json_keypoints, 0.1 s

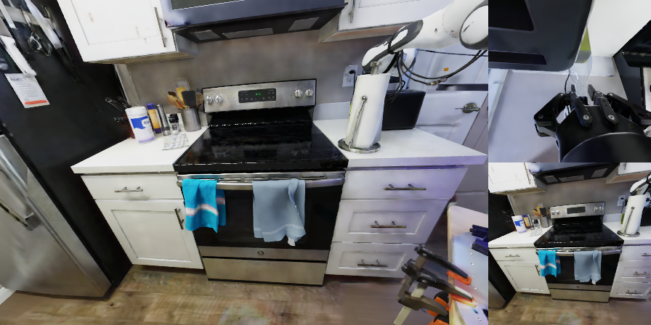R 588 -699 222, 53 -56 -64, 72 69 -1, 34. Camera 302 570 343, 64 -62 -45, -72 -69 -8
{"arm": {"points": [524.5, -632.2, 299.4, 568.0, -717.6, 222.3, 607.3, -680.0, 221.9]}}

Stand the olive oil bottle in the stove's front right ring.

{"arm": {"points": [520.9, -595.8, 325.9, 586.5, -662.5, 250.1, 599.5, -646.7, 250.2]}}
